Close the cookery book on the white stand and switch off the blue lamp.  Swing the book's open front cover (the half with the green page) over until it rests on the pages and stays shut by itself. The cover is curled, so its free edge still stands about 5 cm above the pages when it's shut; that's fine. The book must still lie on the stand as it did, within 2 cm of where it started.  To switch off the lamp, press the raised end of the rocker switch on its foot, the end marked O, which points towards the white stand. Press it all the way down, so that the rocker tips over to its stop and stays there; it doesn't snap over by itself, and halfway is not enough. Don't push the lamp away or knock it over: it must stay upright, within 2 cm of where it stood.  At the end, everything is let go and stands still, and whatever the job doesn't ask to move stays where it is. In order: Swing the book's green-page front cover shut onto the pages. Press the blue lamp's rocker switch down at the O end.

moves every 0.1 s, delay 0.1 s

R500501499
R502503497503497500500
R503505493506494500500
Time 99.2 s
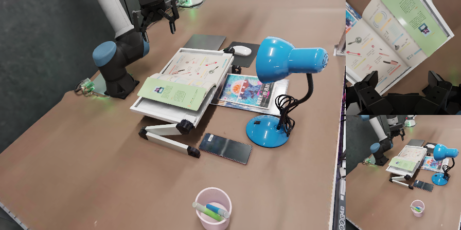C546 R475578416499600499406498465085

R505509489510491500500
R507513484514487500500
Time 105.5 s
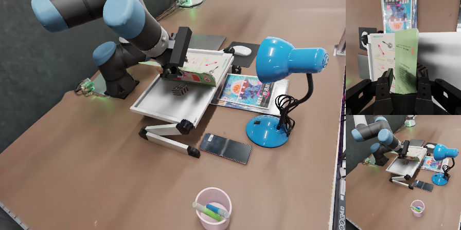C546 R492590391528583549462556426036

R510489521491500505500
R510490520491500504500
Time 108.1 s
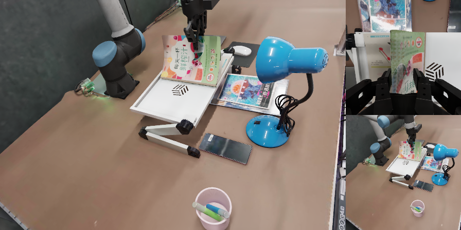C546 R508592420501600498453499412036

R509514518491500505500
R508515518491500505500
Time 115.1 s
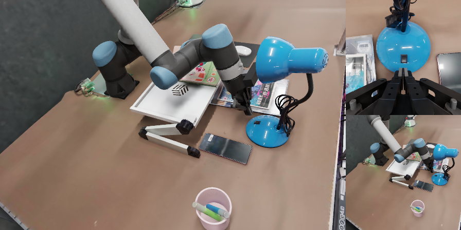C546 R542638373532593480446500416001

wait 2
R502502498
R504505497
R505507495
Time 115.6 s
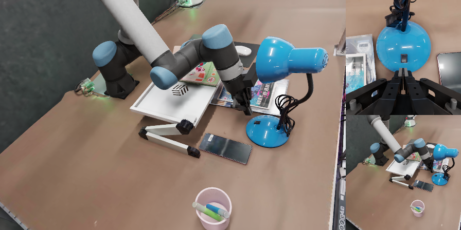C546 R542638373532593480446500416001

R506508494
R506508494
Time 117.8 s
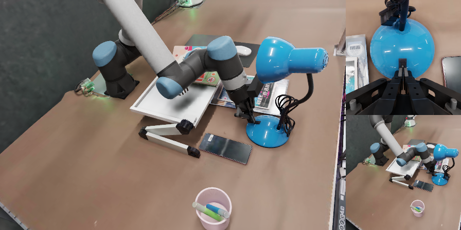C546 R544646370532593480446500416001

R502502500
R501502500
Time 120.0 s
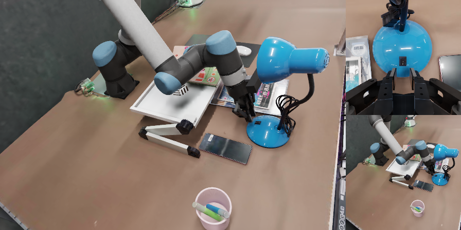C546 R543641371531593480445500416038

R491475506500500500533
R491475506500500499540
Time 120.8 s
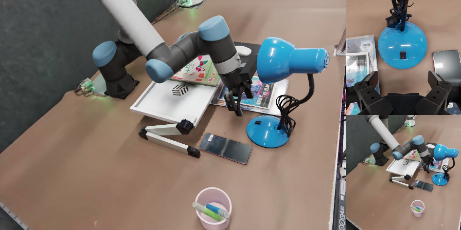C546 R539632374531593480445500416085

R499495501
R500496501
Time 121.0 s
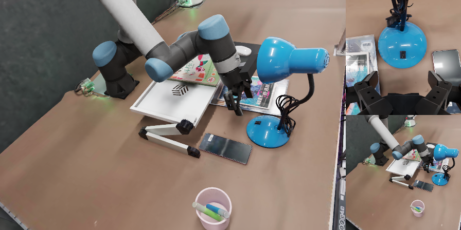C546 R539631374531593480445500416085

R500497500
R500498500
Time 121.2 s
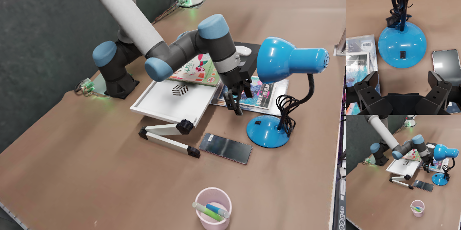C546 R539631374531593479445500416085

hold
hold
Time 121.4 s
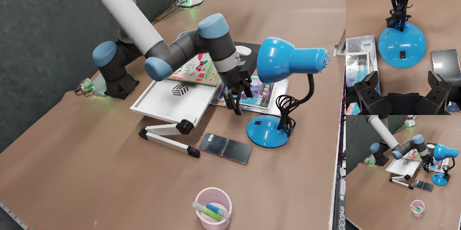C546 R539630374531593479445500416085

hold
hold
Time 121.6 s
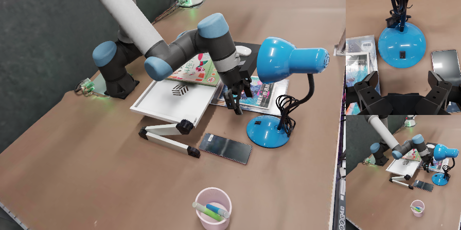C546 R539630374531593479445500416085

hold
hold
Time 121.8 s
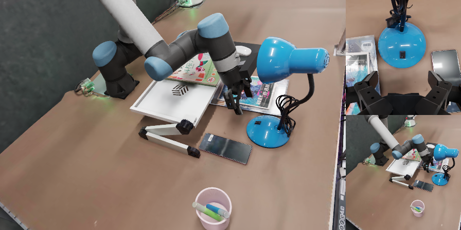C546 R539630374531593479445500416085

hold
hold
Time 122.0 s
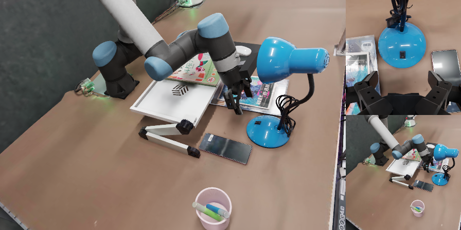C546 R539630374531593479445500416085

hold
hold
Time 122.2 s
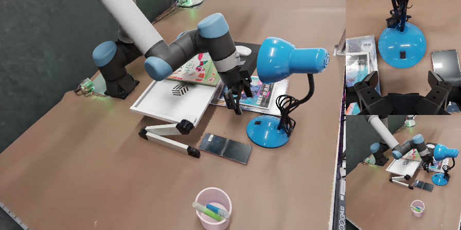C546 R539630374531593479445500416085

hold
hold
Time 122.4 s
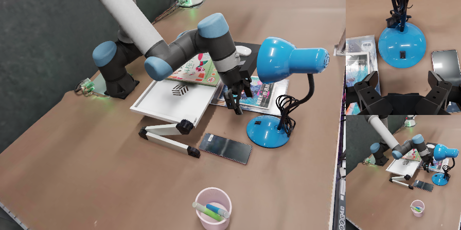C546 R539630374531593479445500416085

hold
hold
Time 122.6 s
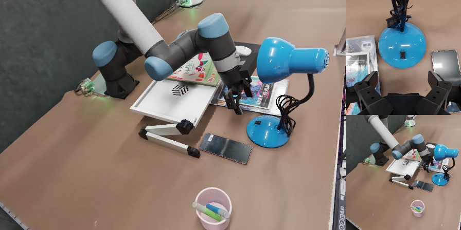C546 R539630374531593479445500416085

done
